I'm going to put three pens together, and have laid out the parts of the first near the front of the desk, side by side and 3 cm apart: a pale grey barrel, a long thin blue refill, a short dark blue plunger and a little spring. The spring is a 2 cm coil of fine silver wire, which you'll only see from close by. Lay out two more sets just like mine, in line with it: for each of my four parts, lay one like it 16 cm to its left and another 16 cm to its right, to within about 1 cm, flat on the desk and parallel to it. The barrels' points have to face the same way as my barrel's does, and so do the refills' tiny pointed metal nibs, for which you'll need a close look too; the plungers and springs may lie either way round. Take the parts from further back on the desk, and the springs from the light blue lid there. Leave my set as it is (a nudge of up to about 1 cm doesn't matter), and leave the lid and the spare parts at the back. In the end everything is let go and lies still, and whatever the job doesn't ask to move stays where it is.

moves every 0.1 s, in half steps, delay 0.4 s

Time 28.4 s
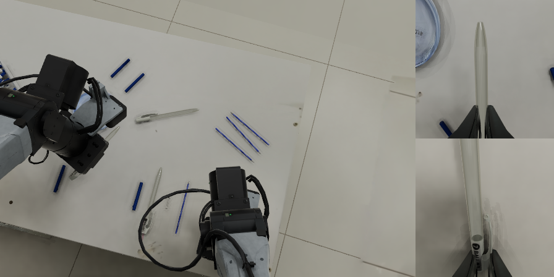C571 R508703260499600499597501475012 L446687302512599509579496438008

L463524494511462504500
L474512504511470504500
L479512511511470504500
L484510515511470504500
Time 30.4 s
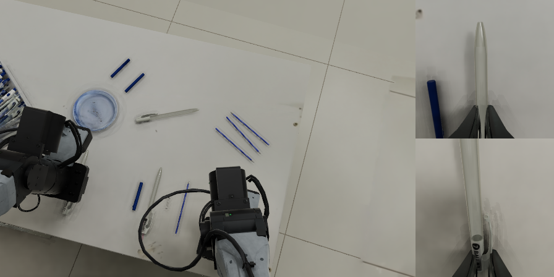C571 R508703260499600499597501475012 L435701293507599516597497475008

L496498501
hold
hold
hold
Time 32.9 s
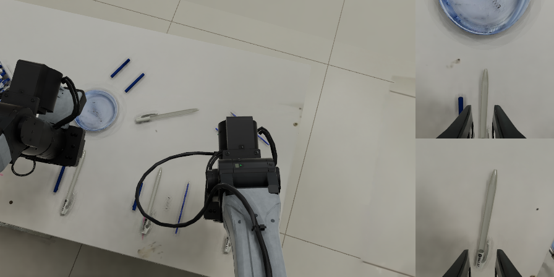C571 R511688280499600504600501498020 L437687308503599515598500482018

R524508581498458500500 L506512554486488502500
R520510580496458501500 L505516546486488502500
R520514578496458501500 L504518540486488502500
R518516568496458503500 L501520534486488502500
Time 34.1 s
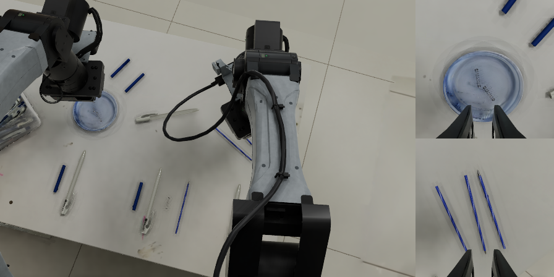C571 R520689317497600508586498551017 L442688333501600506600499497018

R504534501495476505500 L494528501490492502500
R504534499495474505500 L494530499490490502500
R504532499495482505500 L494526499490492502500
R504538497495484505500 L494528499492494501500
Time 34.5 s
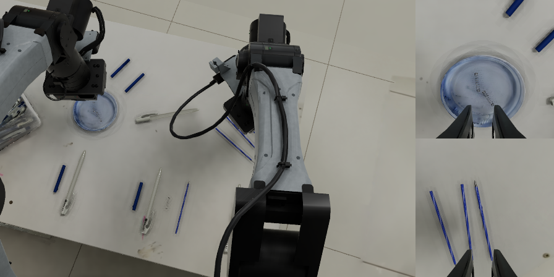C571 R520690320496600508580499560017 L442690333500600504600500500018

R504542497495484505500 L494528499492494501500
R503542495495486505500 L494528499492496501500
R503540495493490505500 L494526501492496501500
R503536495493494505500 L494524501492498501500
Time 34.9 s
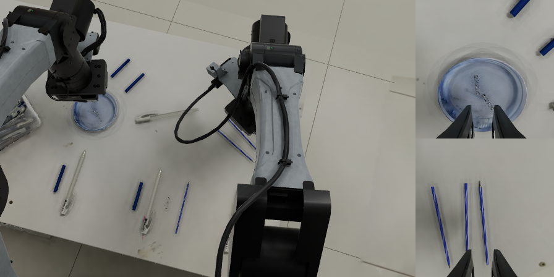C571 R520691320494600507573499568017 L442692333500600502600500503018

R503532495492498503500 L494522501494498501500
R503530493492498503500 L494518501
R503528493492498503500 L494518501
R503528493492498503500 L494516501
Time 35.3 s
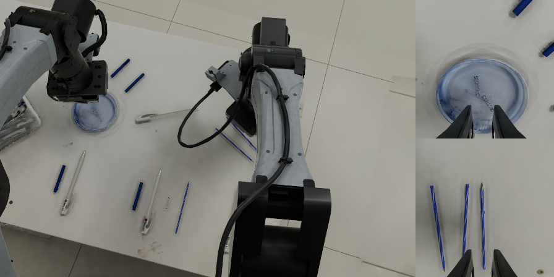C571 R520693320494600507569499572017 L442693333500600501600500504018

R501524494494500503500 L498510500
R501514496
R500504498
hold
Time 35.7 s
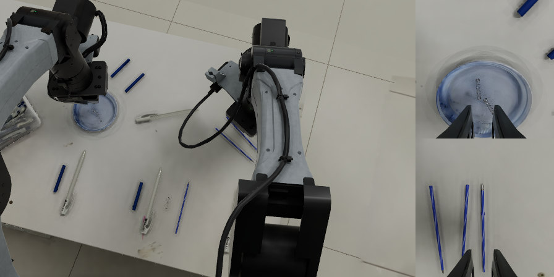C571 R521694320493600506568500573017 L441695333500600499600500505018

hold
hold
hold
R502512500 L499510496
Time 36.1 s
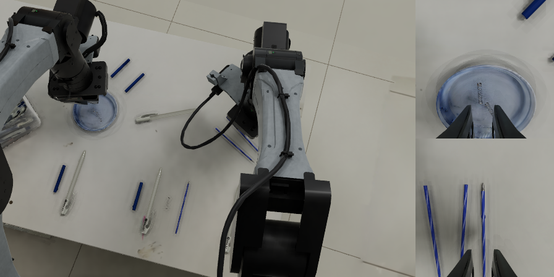C571 R521697320492600505568502573017 L441695334499600499600501505018

R504520499 L497520496500498500500
R506524499498502500500 L497524496
R506524501 L495530495
R505524503 L495530495
R503522504 L495530497498498500500
R500516502 L495526497
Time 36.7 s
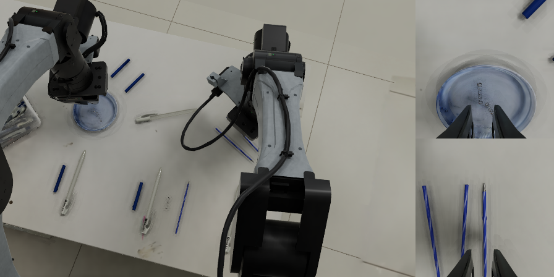C571 R521699319492600504568502573017 L441696333499600499600501506018

R500516502 L496524499
R500516502 L497524496
R500516502 L497522496
R500514502 L497522494
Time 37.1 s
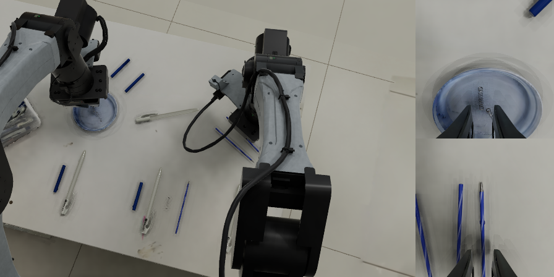C571 R522702320492600504569502573017 L441699333499600498600501506018

R500510502 L497520494
R500506502 L497518494
R500504500 L497516494
R500504500 L497516494
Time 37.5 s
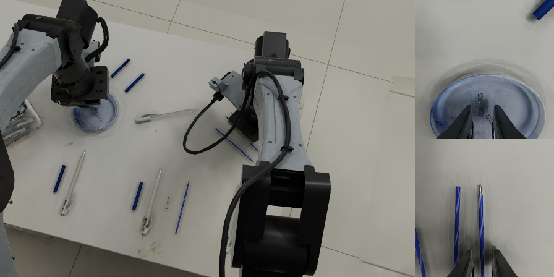C571 R522704320492600504569502573017 L441700333499600498600501506018

R500504500 L497516494
R500504500 L497512494
R500504500 L497508496
R500504500
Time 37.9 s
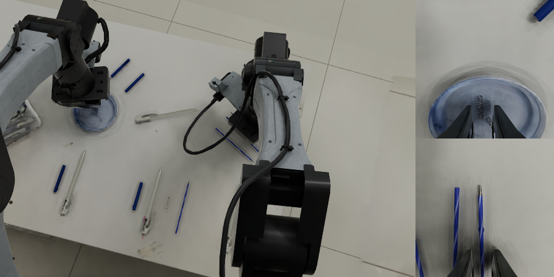C571 R522704320492600504569502573017 L441700334499600499600501506018

hold
R500504500
hold
hold
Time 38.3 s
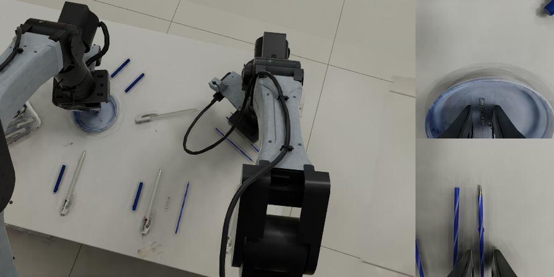C571 R522704320492600504569502573017 L440702333499600497600501507018

hold
R500504500500500500495 L500498500500500500495
R500504500500500500495 L500498500500500500495
R498504500498500500494 L500498500500500500493
R498504498498500500495 L500498500500500500494
R495502497498500500495 L500498500500500500495
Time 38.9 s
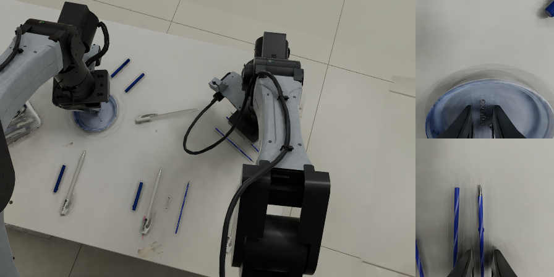C571 R522704320492600505569502572016 L440703333499600498600501507017

R497504494498500500495 L500498500500500500495
R497504494 L500498500500500500495
R499504496
R499504496
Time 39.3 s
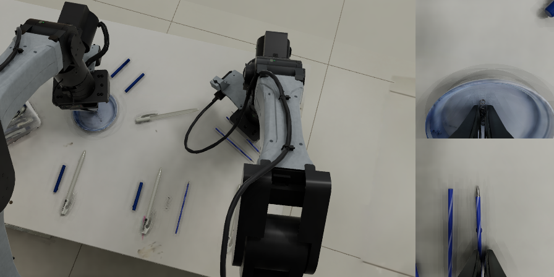C571 R522704321492600505569502572003 L440703333499600498600501507005

R501502496
R499476496498500500506 L500474500500500500506
R499450496 L500450500
R500424486498508500500 L501426494500504500500
R501400482502518500500 L503408491504506499500
R505394465506530499500 L501408467504510497500
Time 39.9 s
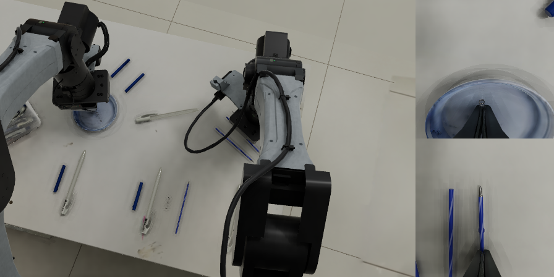C571 R522704321492600505569502572002 L440703333499600497600501507003

R507384450510538497500 L502410449506512497500
R508386436514542496500 L506426432506516497500
R512398429514544496500 L508446418502518500500
R517420427513546494500 L509466416500518500500
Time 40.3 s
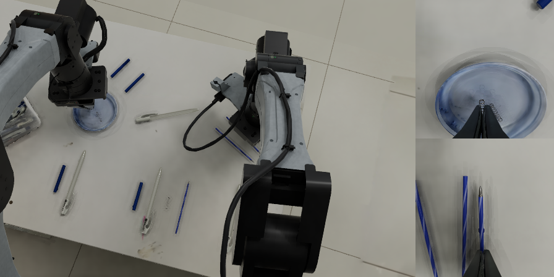C571 R522702317491600499572507569002 L440697331499600495600502506003

R519436428515548494500 L514476417502520500500
R520446432517548491500 L512484421504518497500
R521450436519548491500 L511488426506518497500
R523456440519546491500 L512496433508518497500
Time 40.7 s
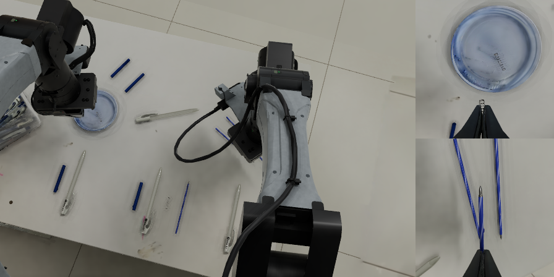C571 R521692304491600499583508555002 L439687321499600497600501502003

R524462442519546491500 L513502437510518497500
R522472444519546491500 L514512443510518497500
R520478446519546489500 L513516452510518497500
R520486459519548489500 L513522466510518497500
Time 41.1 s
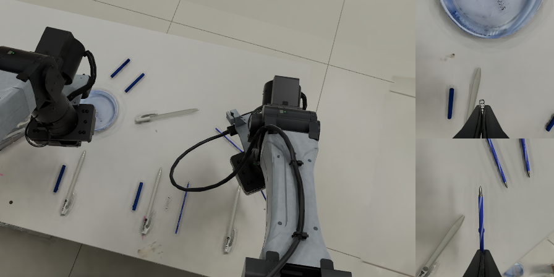C571 R522691289492600499593508536002 L439686307498600494600502496003

R521492468519548489500 L513526476512518496500
R522498485519548489500 L512528488512518496500
R521500495519546489500 L512526496511518494500
R522490509519534489500 L513514506511516494500
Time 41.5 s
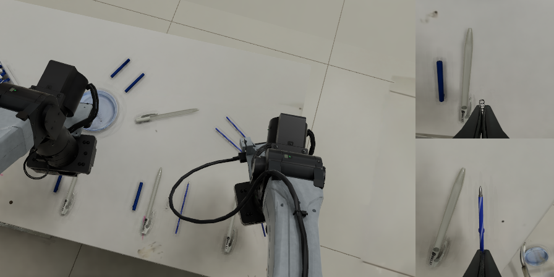C571 R522692275493600500598507516002 L439690295498600493599502489003

R521488517519534489500 L512512510511514494500
R520488523520534487500 L512512512510514497500
R519488521519532489500 L511510508508514497500
R517488522519522489500 L511512506508512497500
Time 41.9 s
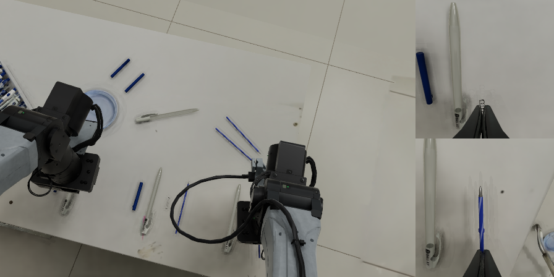C571 R522697268494600500600506495002 L439695290497600493599501483003

R518486526519514489500 L511514504506508497500
R516488526517508489500 L509516503504508497500
R516488526517506489500 L509516505504506497500
R516492524515504490500 L509518505504506497500
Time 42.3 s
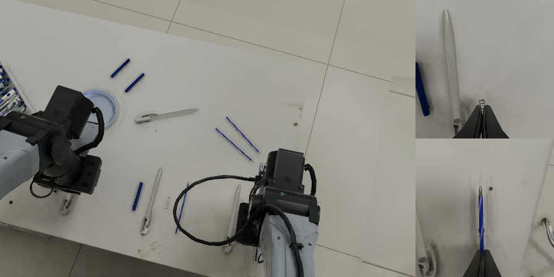C571 R523701266496600501598504480002 L440698291498600496598501479003

R515492520513502490500 L509518503502506500500
R515486520511502490500 L509512503502506500500
R515484520511502490500 L509506505502506500500
R515482520511502492500 L509504503502506498500
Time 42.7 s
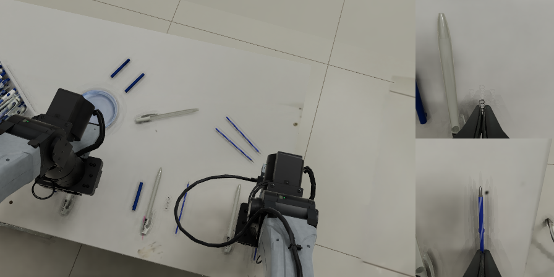C571 R523702267496600503597504478002 L440699291499600497598501479003

R517482520511502492500 L506504501502506498500
R515482518511502492500 L508502501502506498500
R513482516509502493500 L506502501
R510484513509502493500 L504502499
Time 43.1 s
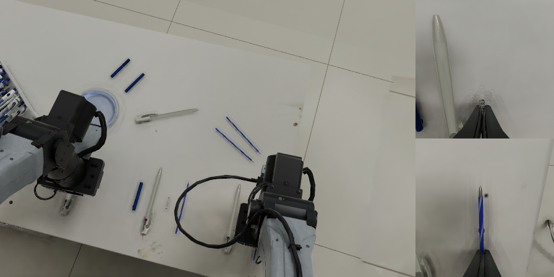C571 R523703267497600504597504478002 L440701291499600497598501479003

R506484511507502495500
R504486512508500497500
R501490508
R501494506
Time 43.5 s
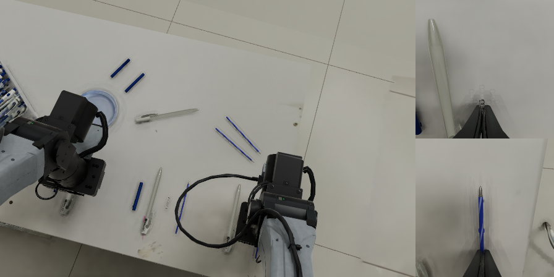C571 R524703268499600505597502477002 L441701292499600498597501477003

R501496504
R501496504
R499498504
hold
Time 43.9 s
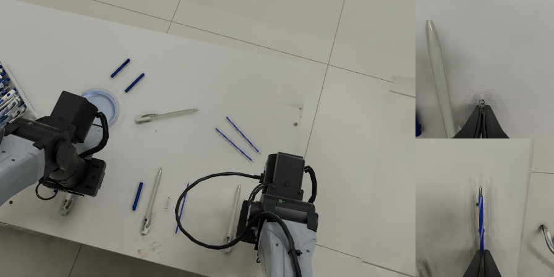C571 R525701269501600508597501477002 L441701292499600498597501476003

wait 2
L500500500500500500515
L500500500500500500515
L500500500500500500510
hold
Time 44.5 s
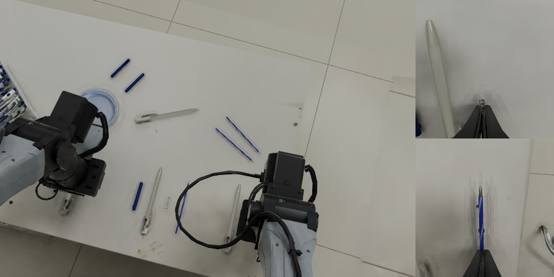C571 R525701269501600508597501477002 L441701292499600498597501476003

hold
hold
R500506500 L500472500
R500510500 L500446500
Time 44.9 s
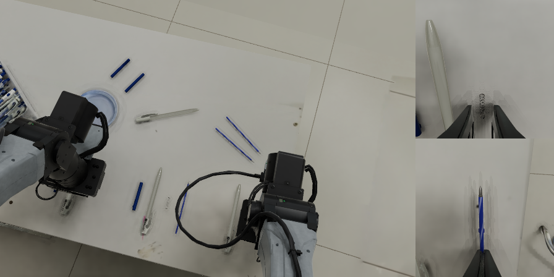C571 R525701269501600508597501477002 L441701292499600498597501476017

R500512498 L503426518500490500500
R499514496 L506412542504480499500
R499514492 L506424564504470499500
R497514490 L502446568500464500500
R496516486494500503500 L497472571494460501500
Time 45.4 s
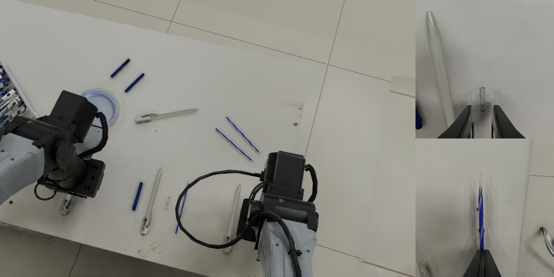C571 R525701270501600510597501477002 L440699291498600496597501476017

R496516486494500503500 L495484572494460503500
R496516486492500503500 L497486575496460501500
R496512488494500503500 L498486577498460500500
R497508492 L497492571498458500500
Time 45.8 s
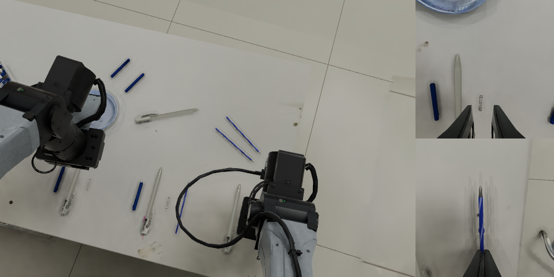C571 R526701271501599511597501477002 L443689302500600500599500486017

R499504494 L495498563498458500500
L496502551498458500500
L495502545498460500500
L495500531498468500500
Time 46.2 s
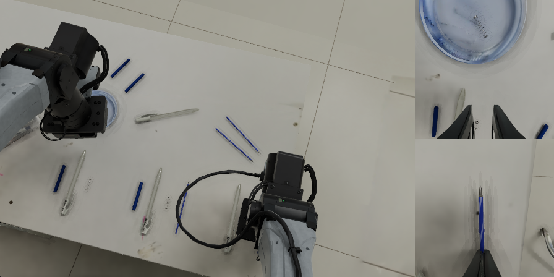C571 R525703270501600509597501477002 L444688317500600499600501506017

L494502527500468500500
L493506521498468500500
L493506521500472500500
L493508517500472500500
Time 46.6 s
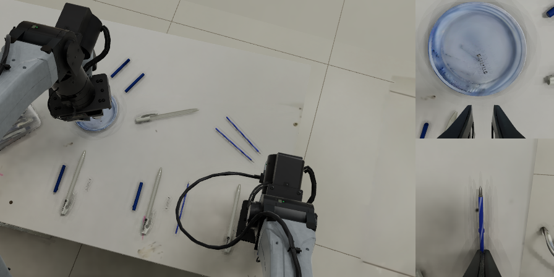C571 R525703269501600508597501477002 L444690324500600498598501520017

L494508511500472502500
L494510513502470502500
L494514513502472500500
L494518511502476500500
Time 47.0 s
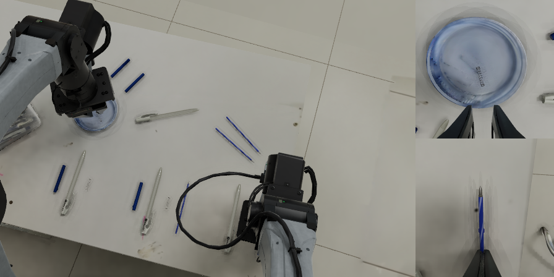C571 R525703269501600508597501477002 L444692326500600497595501532017

L493516507502480500500
L492514503500486502500
L492510503500490502500
L493506505500492502500
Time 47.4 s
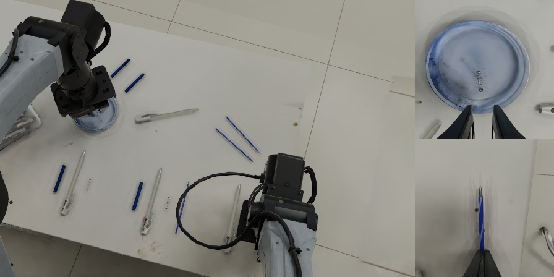C571 R525703269501600508597501477002 L445693327500600498591501541017

L492506503498494500500
L492506501498494500500
L492504501
L494500503
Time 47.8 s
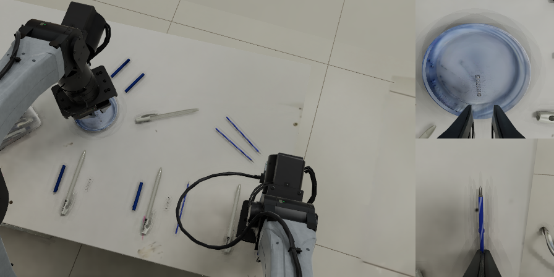C571 R525703269501600508597501477002 L445694327500600498589500545017

L496498503
hold
hold
hold
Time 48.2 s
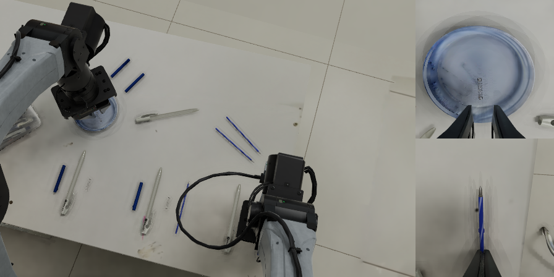C571 R525703269501600508597501477002 L444695327500600498588501547017

L500510500500498500500
L500518500
L500522500
L497526496500496500500
L497526496
L499524496
L500522500
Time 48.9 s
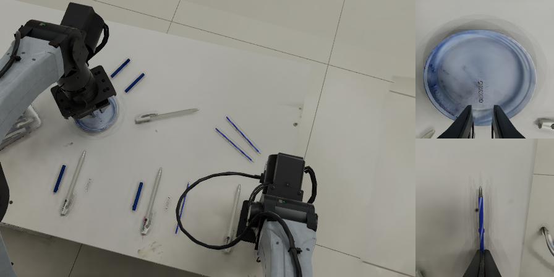C571 R525703269501600508597501477002 L444696328500600498587501548017

L500520500
L500518500
L500514498
L499510496
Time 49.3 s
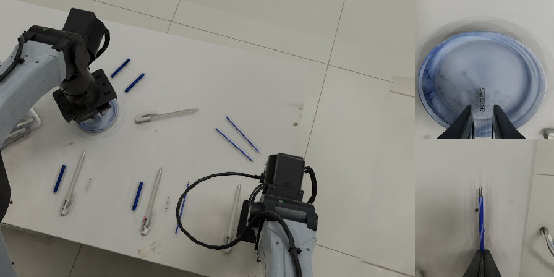C571 R525703269501600508597501477002 L444699327500600498587501550017

L499508496
L499508496
L499506496
L499506494
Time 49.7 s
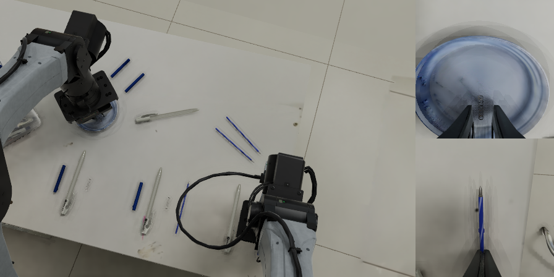C571 R525703269501600508597501477002 L444701328500600498587501550017

L499506494
L499504496
hold
hold
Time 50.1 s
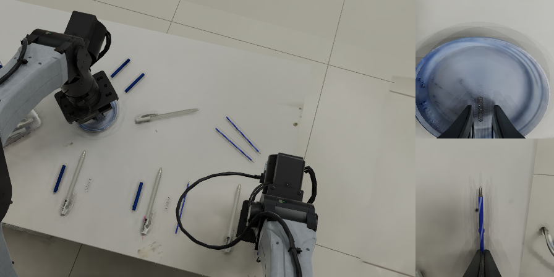C571 R525703269501600508597501477002 L444702327500600498587501550017

hold
hold
hold
R500500500500500498519 L500498500500500500495
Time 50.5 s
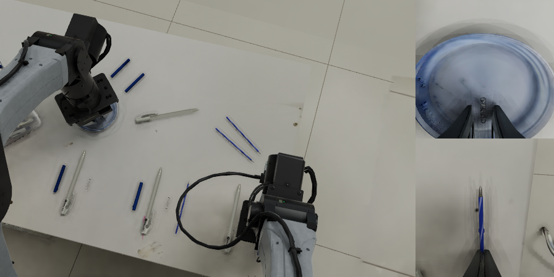C571 R525703269501600508597501477002 L444702327500600498587501550017

R500500500500500500519 L500498500500500500495
R500500500500500500512 L500498500500500500493
L500498500500500500494
L500498500500500500495
L500498500500500500495
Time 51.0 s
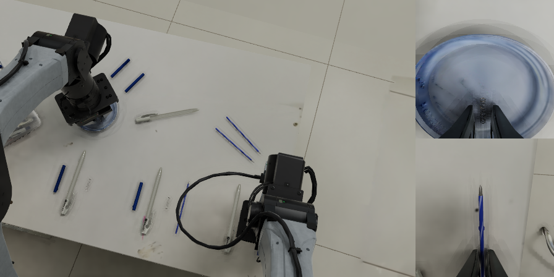C571 R525703269501600508597501477020 L444702327500600498587501550013

hold
hold
hold
hold
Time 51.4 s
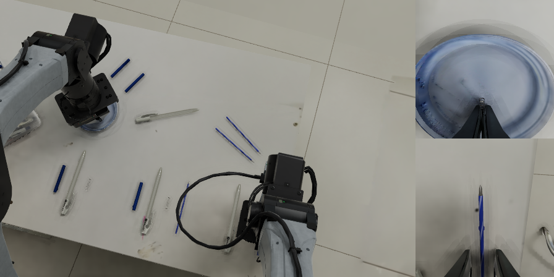C571 R525703269501600508597501477020 L444702327500600498587501550004

R500472500 L500472500500500500506
R500446500 L500444500
R508422501502504498500 L517428489500506500500
R519406503506510497500 L534420483502510500500
R532410495506514497500 L555428463504516499500
R540416486504516499500 L572438453504520499500
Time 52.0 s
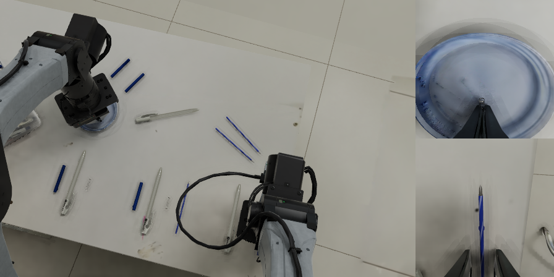C571 R525702269501600508597501477020 L443702327500600497587502550003

R546422481502516500500 L577452448504520499500
R548424483504516499500 L572466442502518500500
R550424484506514497500 L568476439500518500500
R551424486506512497500 L566478441502518500500
